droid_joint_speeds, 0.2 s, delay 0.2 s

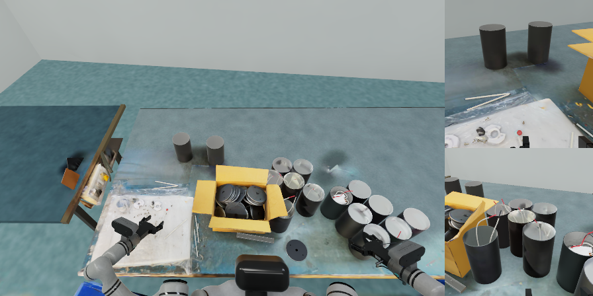R joints -31 77 -25 -103 -66 -96 138, 236 -419 265, 76 31 -57, 39 -92 1, 64. L joints 4 -98 32 95 101 97 -128, 338 417 153, 77 -32 -56, -38 -92 0, 64. Camera -94 77 1181, 65 3 -76, 3 -100 -2

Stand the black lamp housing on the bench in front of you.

[0.39, -0.22, -0.34, 0.11, -0.02, -0.08, -0.22, 0.07, 0.00, 0.00, 0.00, 0.00, 0.00, 0.00, 0.00, 0.00]
